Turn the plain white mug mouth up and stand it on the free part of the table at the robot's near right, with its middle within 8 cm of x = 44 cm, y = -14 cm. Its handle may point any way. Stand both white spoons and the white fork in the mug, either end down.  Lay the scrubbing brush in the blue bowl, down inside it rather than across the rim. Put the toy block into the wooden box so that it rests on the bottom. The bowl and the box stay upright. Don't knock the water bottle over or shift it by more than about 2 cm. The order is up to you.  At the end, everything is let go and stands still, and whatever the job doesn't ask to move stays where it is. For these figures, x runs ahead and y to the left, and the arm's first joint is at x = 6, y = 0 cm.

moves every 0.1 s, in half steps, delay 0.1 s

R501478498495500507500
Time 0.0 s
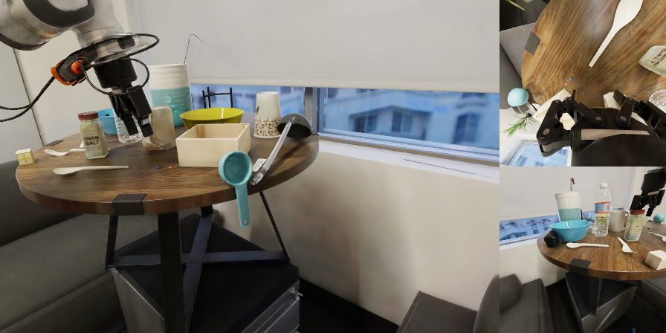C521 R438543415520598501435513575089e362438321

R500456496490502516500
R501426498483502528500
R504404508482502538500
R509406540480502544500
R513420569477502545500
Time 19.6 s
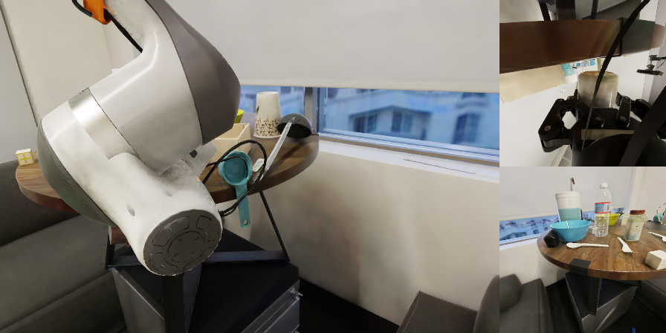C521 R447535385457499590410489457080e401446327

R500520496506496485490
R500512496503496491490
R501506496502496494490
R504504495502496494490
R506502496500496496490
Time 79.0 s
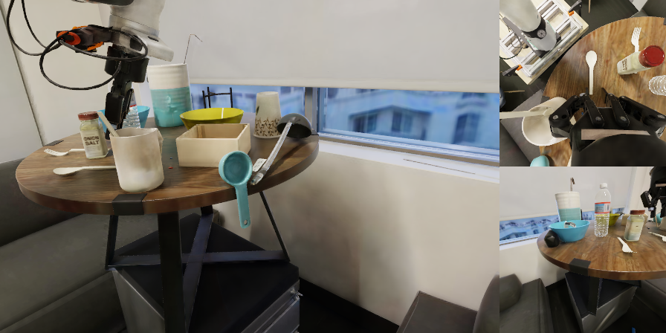C521 R427537403464593493481500598034e368438328

hold
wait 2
R504498500
R504498500
R504498501
hold
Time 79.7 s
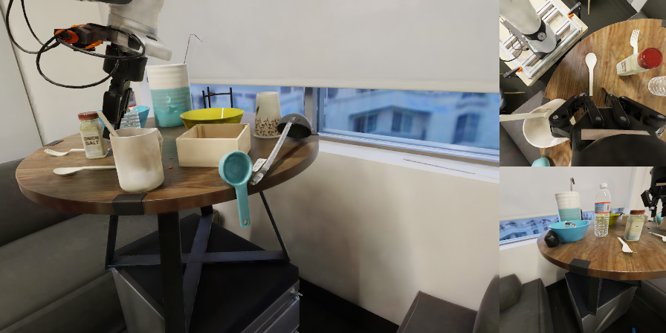C521 R426537403463593493482500598034e368438328

hold
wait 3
R495528496
R488552493
R484576492
R484592492
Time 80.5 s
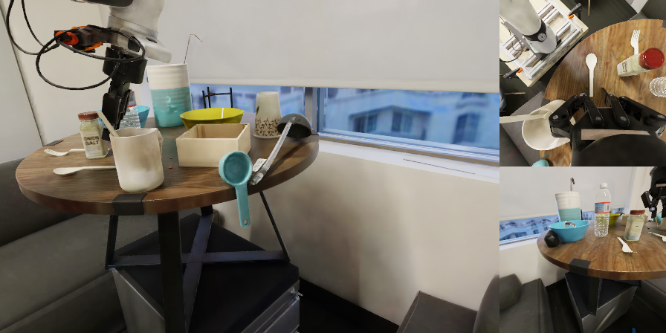C521 R425539402462592493482500598034e368438329

R489584496
R492572499
R499556504504498495500
R501546509504498495500
R502534507504498495500
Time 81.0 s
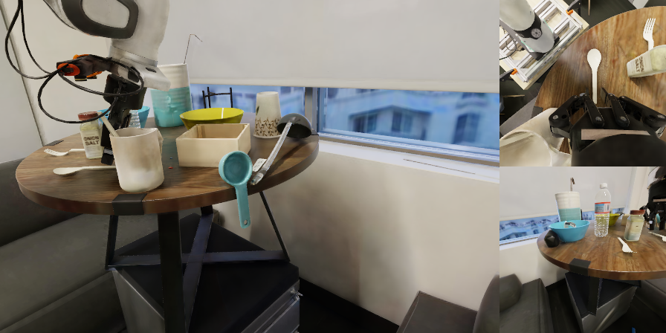C521 R423550401461592492483502598034e370438330

R502524507504498495500
R502518505504498495500
R503516503504498495500
R501514503504498495500
R501514503504498495500
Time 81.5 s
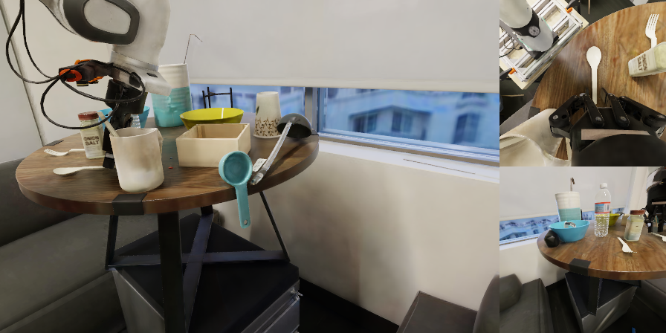C521 R423552402462592492483501598034e371438331

R499512502503498497466
R497508501503496499466
R497504501503498499469
R498500499502498501479
R500500496500500500488
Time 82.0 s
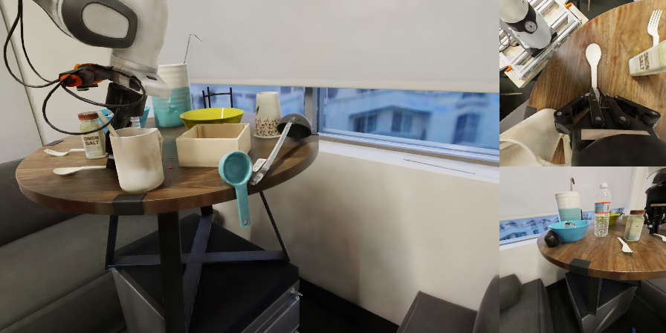C521 R423554403463593493482500598011e371438331

R500500496500500500490
R500500496500500500490
R500500496500500500490
R500500496
R500500496
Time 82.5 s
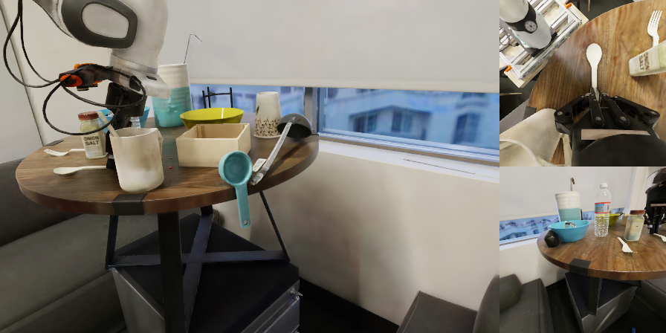C521 R423554403463593493481500598010e371438331

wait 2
R500468500
R500438500
R503402497502488490490
R506374496502476482490
R509376493506466472490
R510390489506462466490
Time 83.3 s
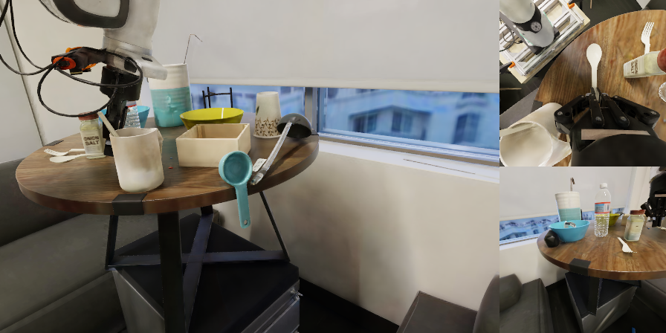C521 R424544403468595494476498597010e366438327

R510410484507460464490
R509424482508458467490
R511436481511458466490
R514440484513458464490
R516442485516458463490
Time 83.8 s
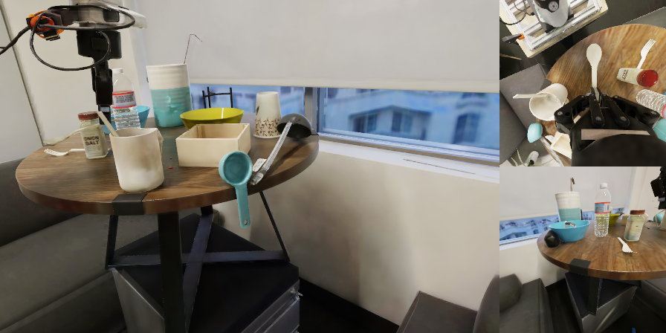C521 R425529402489599497452497587010e353440317

R516440485518458464490
R516440485519460466490
R516440485521460467490
R516440485524460468490
R518442485524458468490
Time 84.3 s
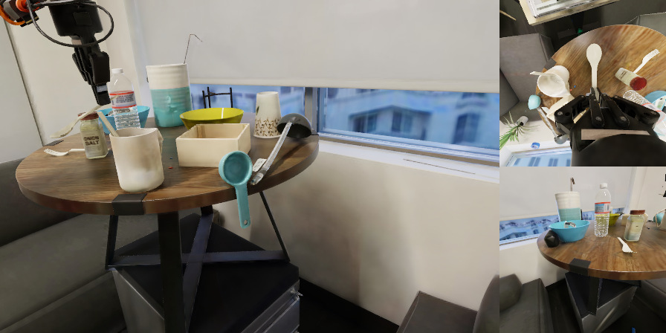C521 R427520401505599509432497573010e343443306

R519444484526458471490
R520446482527458472490
R521450482529458474490
R521452482530460477490
R521454484531460479490
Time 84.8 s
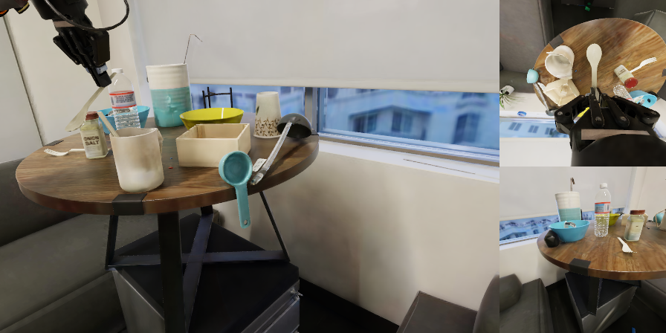C521 R431510399516594530415498553010e337450293

R520454486533460480490
R522456487536458483490
R522456487537458486490
R524458486536458488490
R527458484538458490490
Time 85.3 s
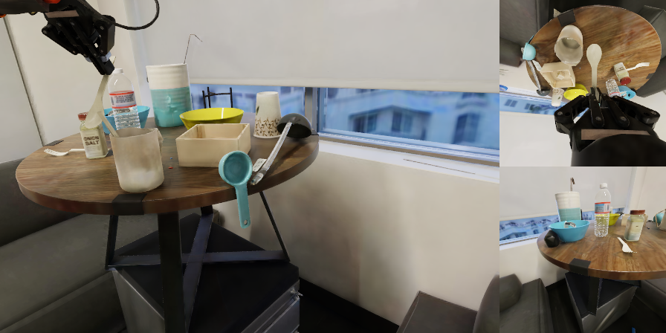C521 R435505395514584552404499528010e339458279

R530458483537460492490
R533460480539460493490
R535460481536462494490
R537460482531468497490
R534460483527472497490
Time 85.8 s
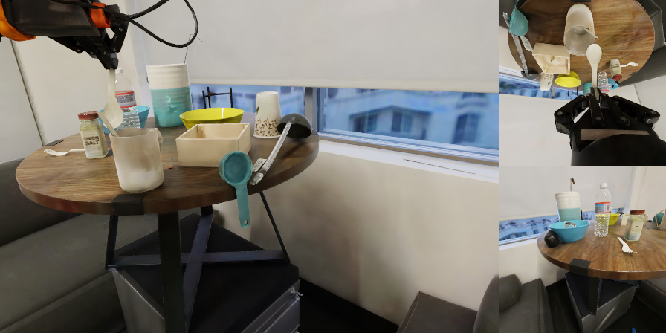C521 R440502391499567574400498500010e349465265

R526462486516480497490
R523464485511482498490
R521466482511484500490
R525466479511484500490
R527468478513484500490
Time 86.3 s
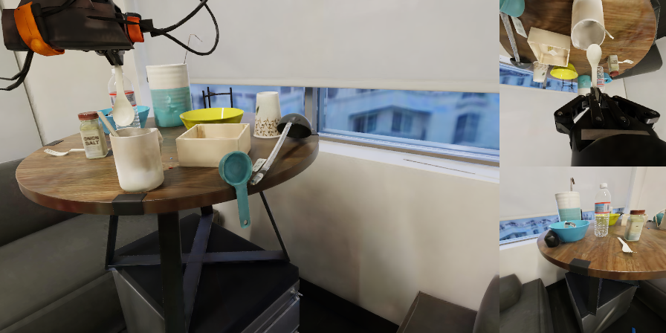C521 R443500390489558581401499488010e358469260

R527468478511484500490
R524468481508488501490
R519470484504492500490
R516470487
R514472486
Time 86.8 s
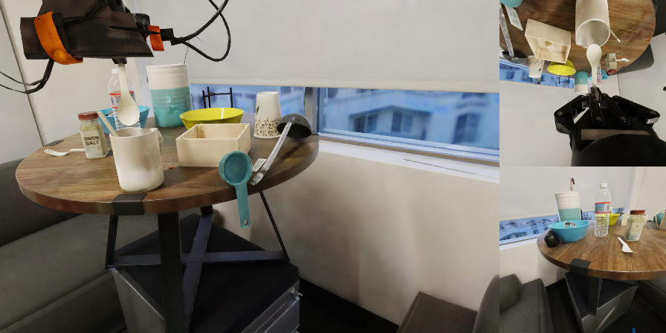C521 R445499388483552583402499481010e362471258

R514474486
R516474487
R515478488
R511486493
R507496498
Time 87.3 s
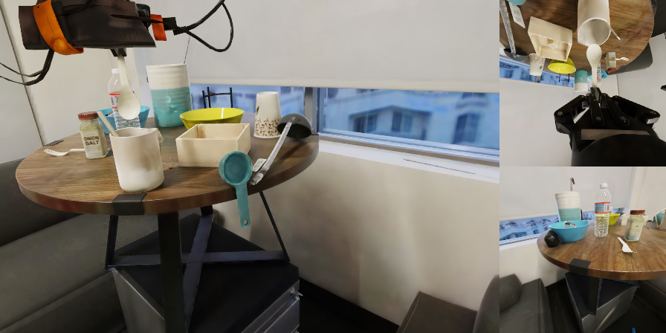C521 R446496387483552584402500480010e363471258

R503502503
R500506504
R501508503
R501506503
hold
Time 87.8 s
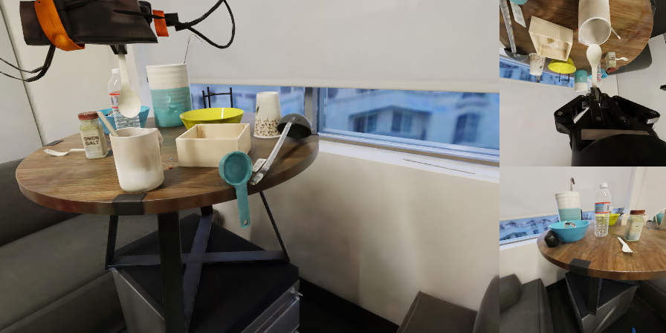C521 R446496387482552583402500479010e363470259

hold
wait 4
R501516498
R501532498
R501552498
R501570498
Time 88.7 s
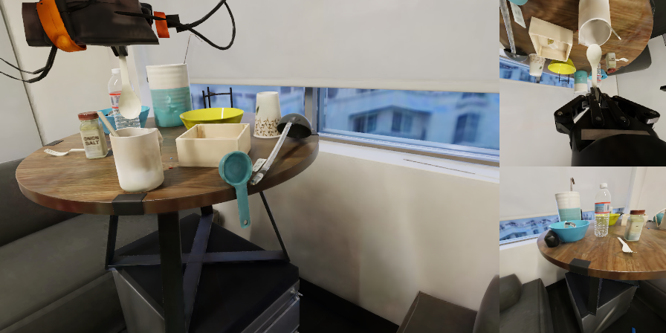C521 R446497387482553583402500479010e363470259

R501586498
R500594500
R500574500
R500570500
R500564500
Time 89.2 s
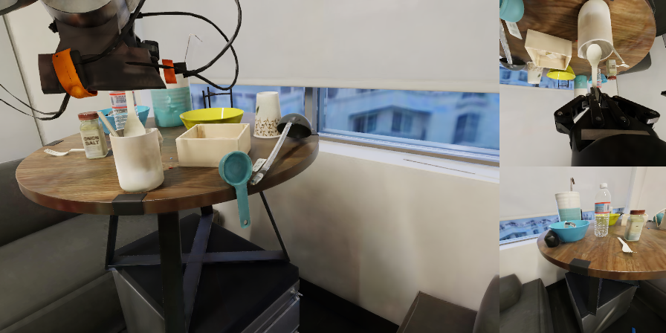C521 R447509387481552583402498479010e364470259

R501564498
R499552497
R498548499
R498542499
R498540499
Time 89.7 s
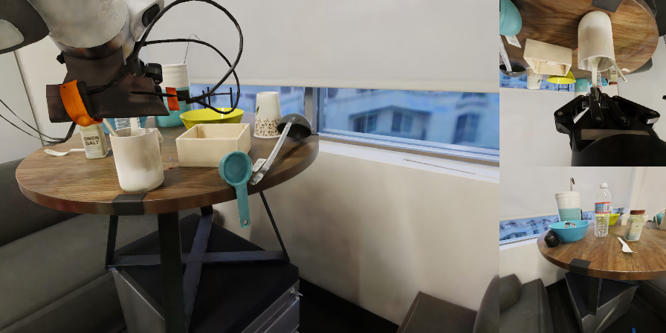C521 R447517387481552583402498479010e365470259

R497534501
R499532502
R499534502
R499536502
R497536503
